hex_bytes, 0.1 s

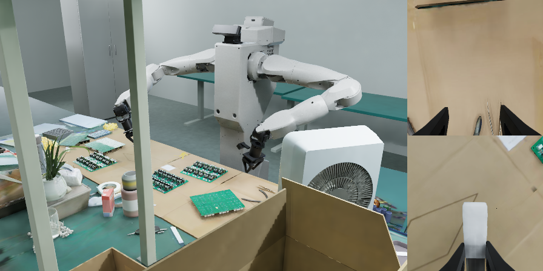R -391 754 1938, 38 92 -10, 9 -15 -98, 19. L 232 775 1631, -18 96 20, 74 0 67, 48. Camera 876, 0 34 94, 100 0 0

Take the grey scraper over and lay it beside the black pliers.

88D85A83C7AA88585CFFF89D7B68057FC8A87FC784
